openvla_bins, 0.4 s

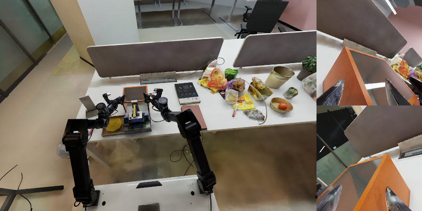R -79 -82 958, -63 -60 49, 64 -3 77, 63. L -274 -64 947, 46 -71 54, 69 -10 -72, 62. Camera 831, -3 -64 -77

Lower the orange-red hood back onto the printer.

124 130 130 128 128 128 184 132 129 129 129 128 128 184
